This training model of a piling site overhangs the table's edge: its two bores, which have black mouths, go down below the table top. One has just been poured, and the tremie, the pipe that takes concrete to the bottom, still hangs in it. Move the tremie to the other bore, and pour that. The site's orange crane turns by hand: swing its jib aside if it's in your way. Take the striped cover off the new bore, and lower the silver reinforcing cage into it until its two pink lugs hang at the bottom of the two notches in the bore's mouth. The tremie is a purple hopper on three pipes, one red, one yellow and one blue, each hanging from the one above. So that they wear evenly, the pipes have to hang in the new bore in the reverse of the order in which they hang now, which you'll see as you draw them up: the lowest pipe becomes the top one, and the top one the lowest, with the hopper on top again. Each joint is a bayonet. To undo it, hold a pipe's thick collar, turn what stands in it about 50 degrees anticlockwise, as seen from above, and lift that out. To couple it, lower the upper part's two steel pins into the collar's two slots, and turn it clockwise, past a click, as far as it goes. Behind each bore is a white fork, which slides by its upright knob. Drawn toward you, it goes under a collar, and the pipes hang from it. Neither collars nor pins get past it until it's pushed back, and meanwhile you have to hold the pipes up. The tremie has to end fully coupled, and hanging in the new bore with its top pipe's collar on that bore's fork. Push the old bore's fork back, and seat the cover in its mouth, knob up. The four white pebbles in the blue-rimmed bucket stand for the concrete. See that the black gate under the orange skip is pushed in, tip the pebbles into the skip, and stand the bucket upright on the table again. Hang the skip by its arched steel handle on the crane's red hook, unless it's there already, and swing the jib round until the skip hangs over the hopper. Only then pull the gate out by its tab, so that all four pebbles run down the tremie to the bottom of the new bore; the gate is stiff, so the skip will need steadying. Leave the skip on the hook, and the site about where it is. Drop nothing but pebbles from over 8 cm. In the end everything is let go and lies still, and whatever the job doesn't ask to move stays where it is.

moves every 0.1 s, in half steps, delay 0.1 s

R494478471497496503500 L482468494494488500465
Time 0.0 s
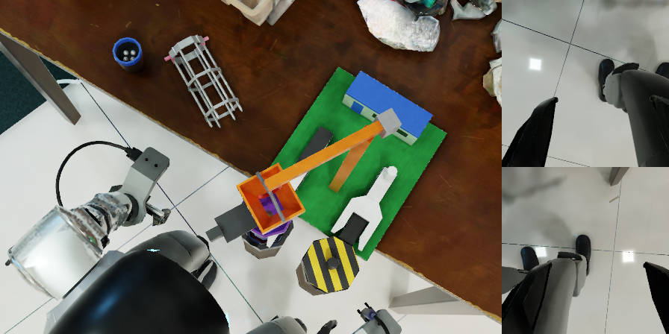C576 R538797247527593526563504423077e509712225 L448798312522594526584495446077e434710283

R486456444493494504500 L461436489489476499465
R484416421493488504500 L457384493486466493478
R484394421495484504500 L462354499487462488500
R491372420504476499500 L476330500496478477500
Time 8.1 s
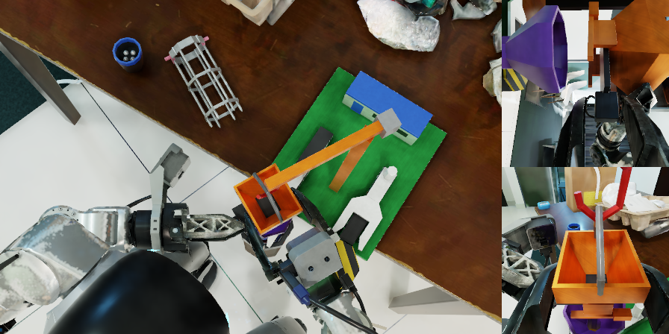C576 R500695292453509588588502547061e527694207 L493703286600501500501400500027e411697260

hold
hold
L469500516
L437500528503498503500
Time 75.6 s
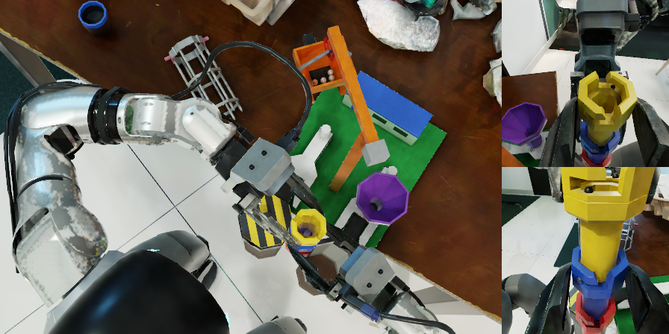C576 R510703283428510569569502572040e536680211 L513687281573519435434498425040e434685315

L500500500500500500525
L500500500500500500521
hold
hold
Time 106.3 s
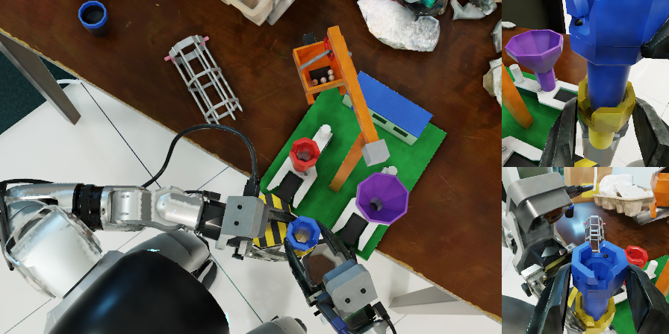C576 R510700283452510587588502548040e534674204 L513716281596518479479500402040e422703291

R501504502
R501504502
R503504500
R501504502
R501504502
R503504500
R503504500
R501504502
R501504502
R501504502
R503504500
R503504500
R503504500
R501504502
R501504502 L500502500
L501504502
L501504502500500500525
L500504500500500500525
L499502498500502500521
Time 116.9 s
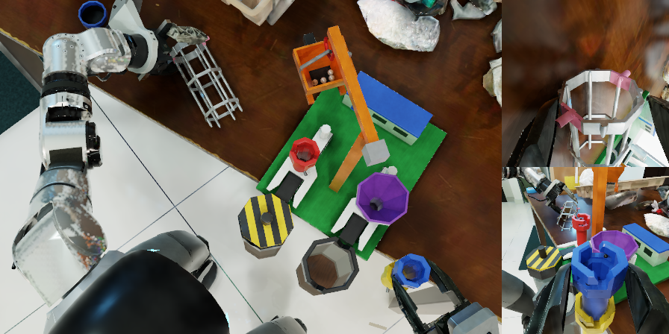C576 R544704272452509587588502548040e535679209 L473738362565571528563429533071e436695310

L496510498497498503460
L497504500498500501460
L496506498498500501460
L497506497498500501460
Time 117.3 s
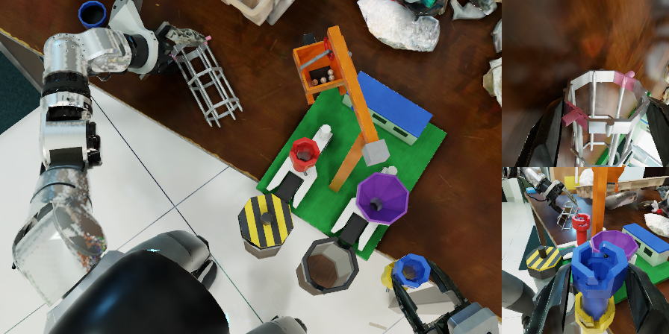C576 R544704272452509587588502548040e535679209 L472739362564571528563430534062e436694310

L497506500
L497506500
L497506497
L496506498
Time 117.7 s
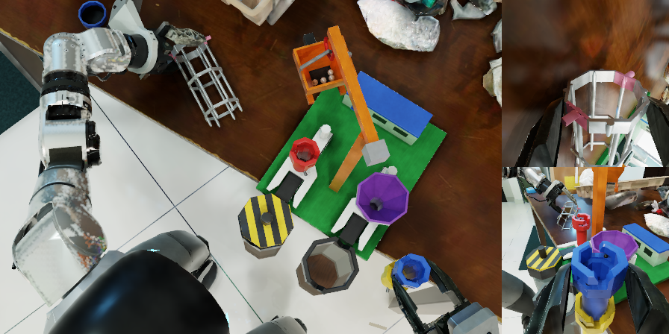C576 R544704272452509587588502548040e535679209 L472739362565571528563430534062e436694311

L497506500
L496506498
L496506498
L496506498
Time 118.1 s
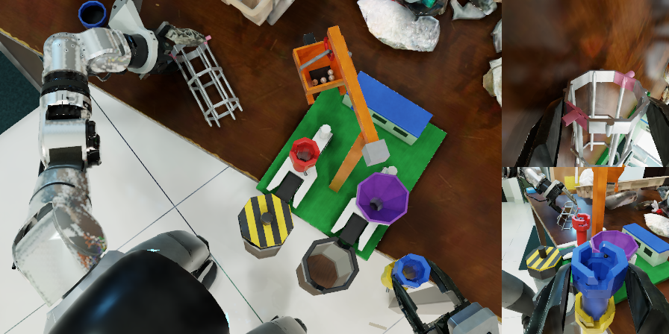C576 R544704272452509587588502548040e535679209 L472739362565571528563430534062e436694311

L496506498
L496506498
L496506498
L497506500
L496506498
L496506498
L497504500
L496506498
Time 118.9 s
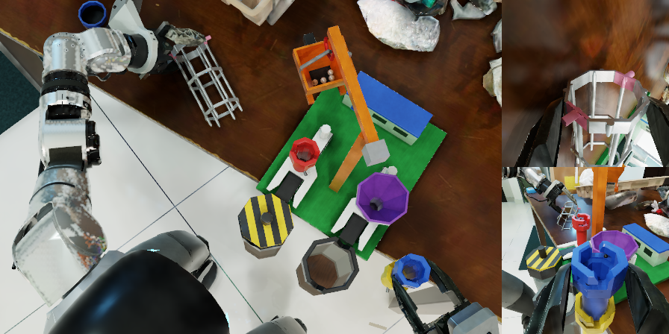C576 R544704272452509587588502548040e535679209 L472739362565571528563430534062e436694311

L497506497
L497506500
L497504500
L496506498
L497506497
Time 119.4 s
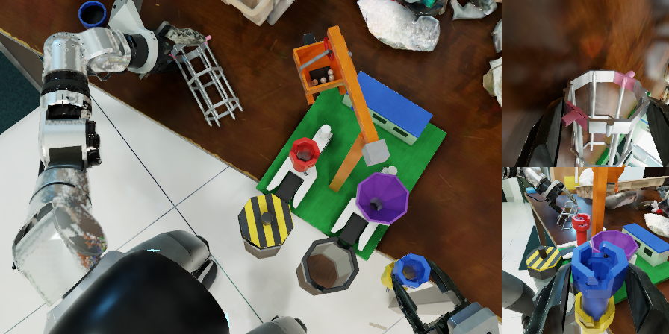C576 R544704272452509587588502548040e535679209 L472739362565571528563430534062e436694311

L497506497
L497504500
L496506498
L497506497
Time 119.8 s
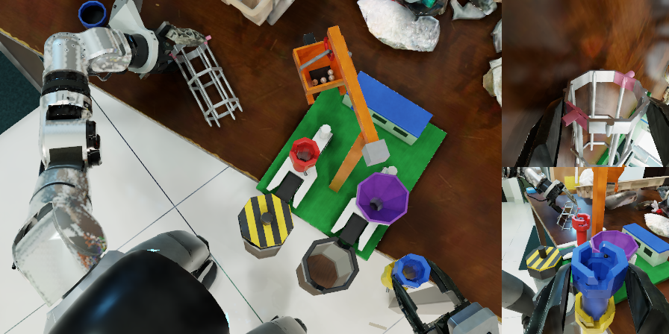C576 R544704272452509587588502548040e535679209 L472739362564571528563430534062e436694311

L497504497
L497506497
L497504497
L497506497
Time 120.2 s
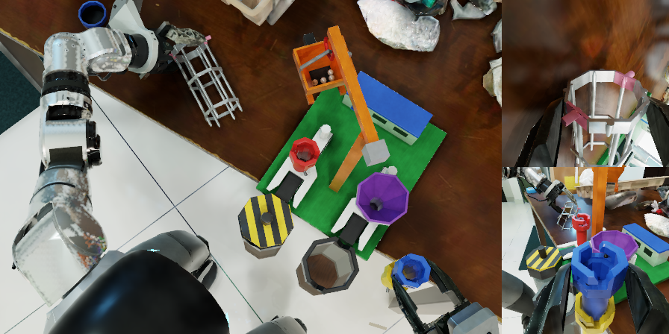C576 R544704272452509587588502548040e535679209 L472739362564572528563430534062e436694310

L497480497
L499456496503502500490
L508434488518512493490
L515428481532520488490
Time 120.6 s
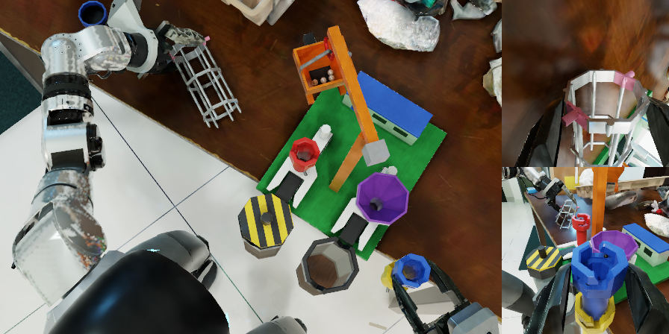C576 R544704272452509587588502548040e535679209 L472736361563573527565431533062e436696309

L520430472544530486490
L526430466549534484490
L528432462552538481490
L533436458552540481490
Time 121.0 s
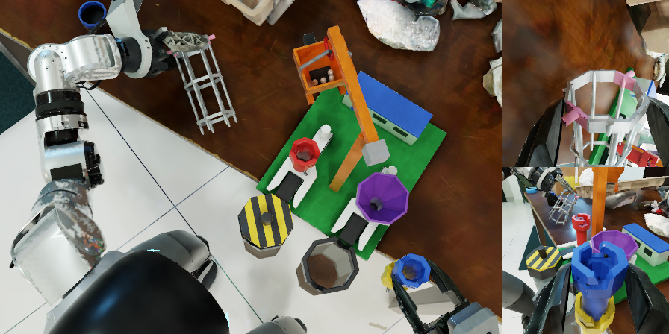C576 R544704272452509587588502548040e535679209 L475725356574560532562422505062e434700304

L528442459553538485490e449502472
L528442459553538485490e444496475
L530438461555538484490
L534436460552538481490
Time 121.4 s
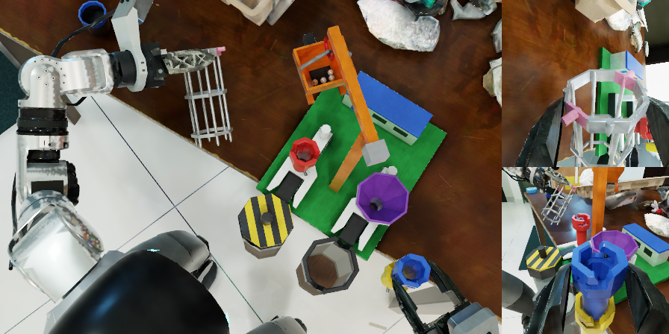C576 R544704272452509587588502548040e535679209 L479715349585543529551421467062e427701299

L528438462554536482490
L525438462554534482490
L524438463555534484490
L523440462554536482490
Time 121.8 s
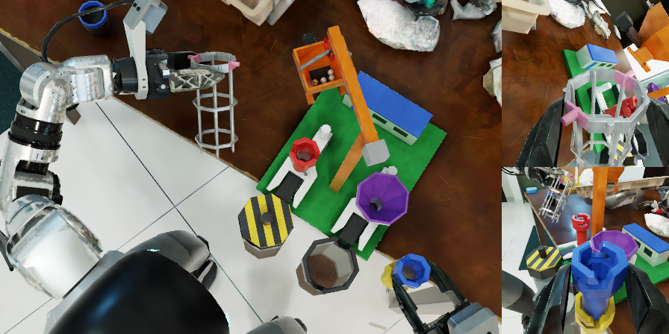C576 R544704272452509587588502548040e535679209 L484705341594527519532431435062e421700297

L521440463554536482490
L520444462554534482490
L527452442552536484490
L532462424551538485490
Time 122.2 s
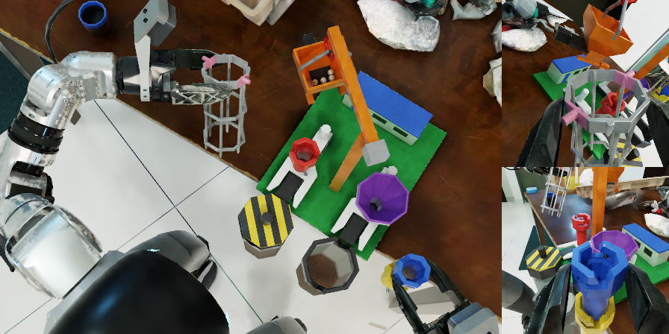C576 R544704272452509587588502548040e535679209 L489696333599513503509452412062e420698297

L543478397542538485490
L550492377537538484490
L554500363532540485490
L554500361534540487490
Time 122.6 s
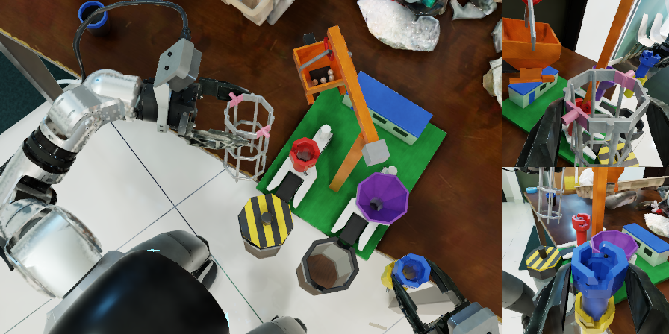C576 R544704272452509587588502548040e535679209 L497693315598506481484474405062e421701294

L557504361532540488490
L561508362531538487490
L579520381522536489490
L594532397513534494490
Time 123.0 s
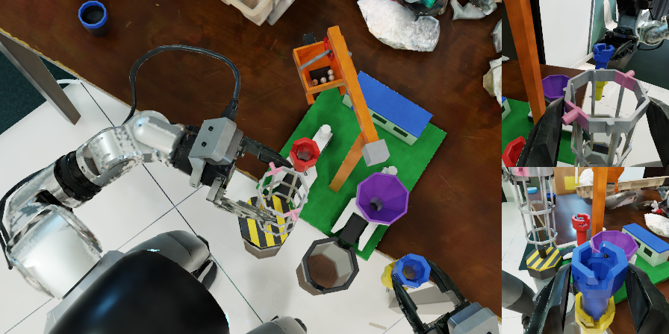C576 R544704272452509587588502548040e535679209 L507693291591504458459493409062e427705292

L588542424506526500490
L572550440503518503490
L549550462501510502490
L537546476
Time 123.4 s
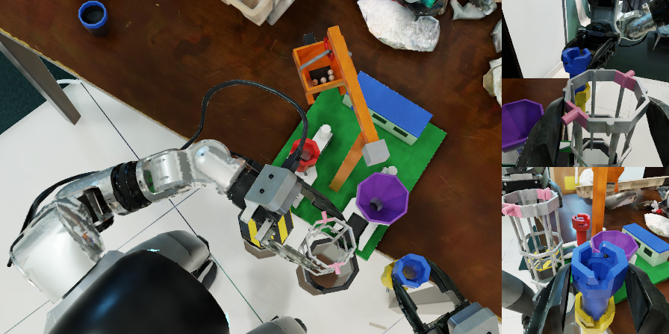C576 R544704272452509587588502548040e535679209 L521700277583505445445497417062e439708294

L519528489
L510510494
L504496499
L503494497
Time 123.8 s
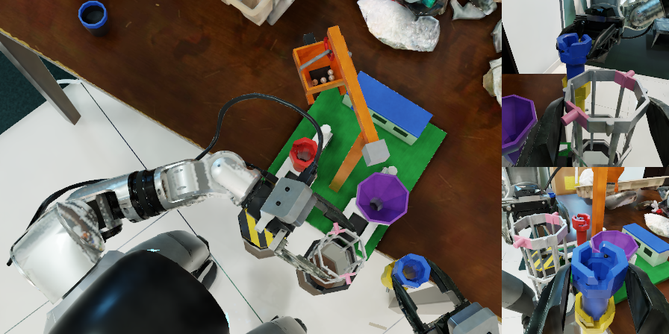C576 R544704272452509587588502548040e535679209 L524705275583506444444497417062e442709292

L504492499
L504494499
L504494499
L502494499
L502492499
L502492499
L502492499
L502492499
L503492500
L503494500
L503496500
L503496500
L503496500
hold
L501496502
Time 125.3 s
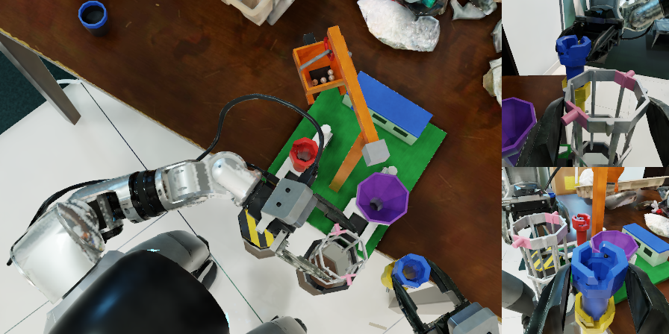C576 R544704272452509587588502548040e535679209 L525705275583506444444497417062e442709292

hold
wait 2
Le493488525
Le488472550
L499498493e487460567
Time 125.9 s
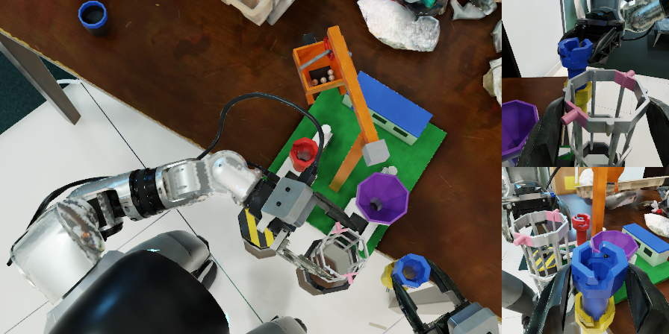C576 R544704272452509587588502548040e535679209 L525704276583506444444499417062e442708295

L501498492493500501490e493454565
L499498493493500501490e500450561
L499500496493500501490e507446557
L500500500493498501490e513444552
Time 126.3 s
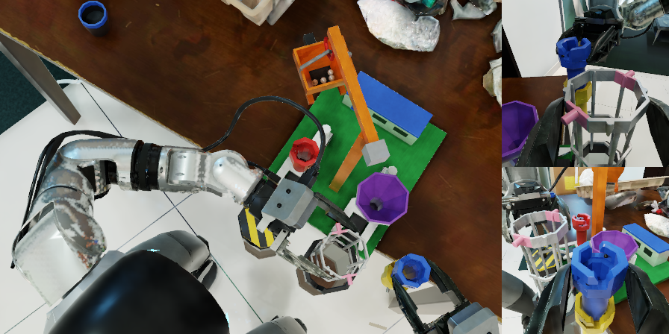C576 R544704272452509587588502548040e535679209 L525704275582507444443500418062e441699307

L500502500493498501490e522442547
L500504503493496501490e528440542
L500504506496496501490e525452529
L498506507495496504490
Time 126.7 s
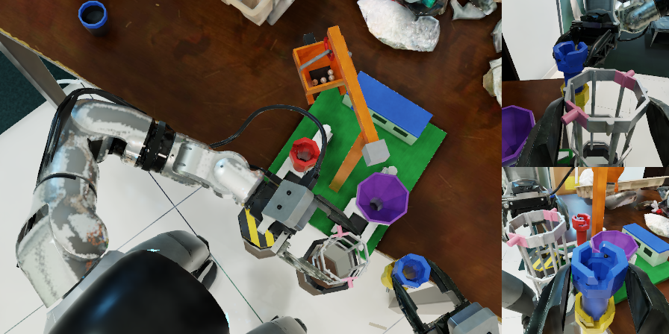C576 R544704272452509587588502548040e535679209 L525704274582505443443500418062e445689315

L499506508497496503490
L504500510
L506496510
L506496510
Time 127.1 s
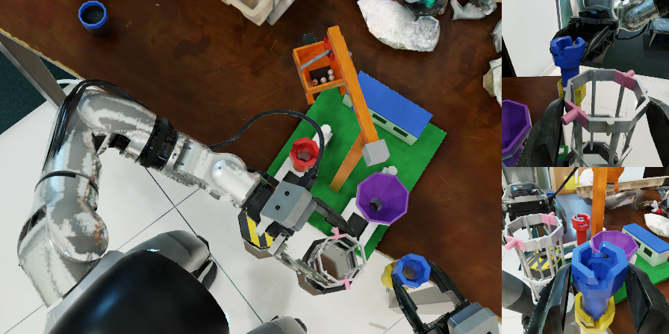C576 R544704272452509587588502548040e535679209 L524705274582506443443497418062e447687316

L506496510
L506496510
L506496510
L506496510
L505496509
L505494509
L504494507
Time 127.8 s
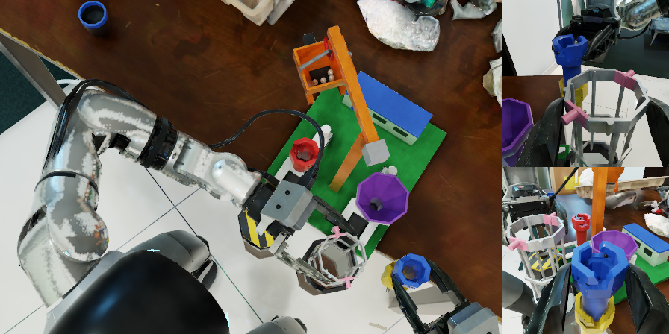C576 R544704272452509587588502548040e535679209 L524705274582506443443498418062e447687316

L502496506
L502496506
L502496506
L502496506
L502496506
L502496506
L503498503
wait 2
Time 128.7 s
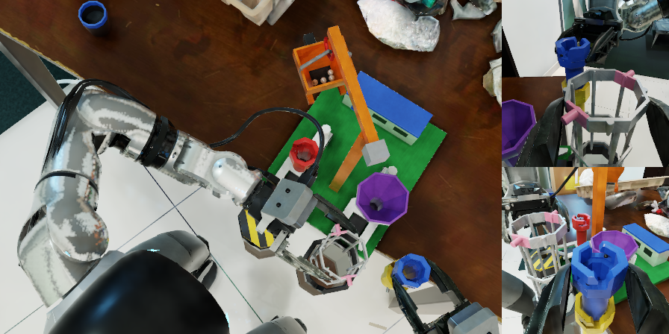C576 R544704272452509587588502548040e535679209 L525704275583505444444498417062e447687316

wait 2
L502500499
L503500497
L503516497
L503532497
L499552498
L495564497
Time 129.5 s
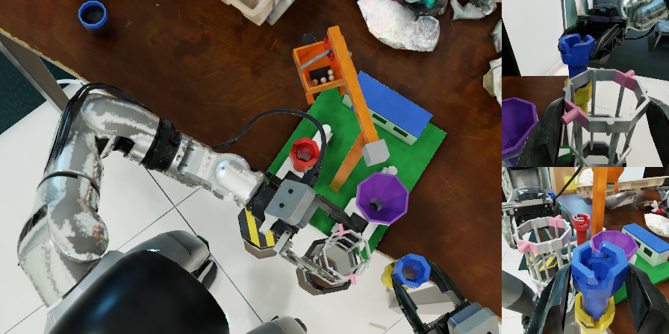C576 R544704272452509587588502548040e535679209 L526707275583505445445498416062e448689315

L495572497
L495574497
L494564500501482502490
L494552500501466502490
